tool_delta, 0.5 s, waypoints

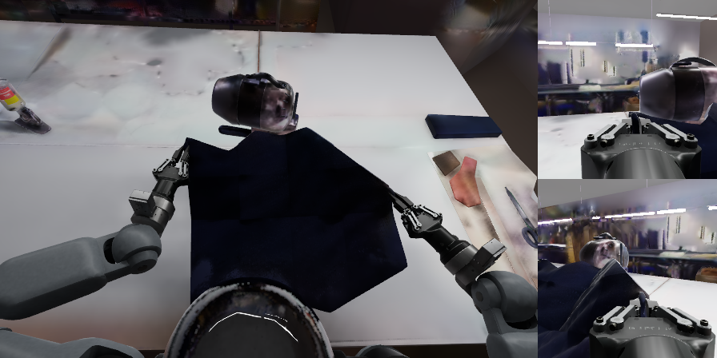R 340 606 397, -49 10 87, 87 1 49, 10. L -203 602 534, 18 2 98, 98 0 -18, 12. Camera 972, 3 81 59, 100 -4 0

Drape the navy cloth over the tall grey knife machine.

R610479535503518499490 L604444518499516499488
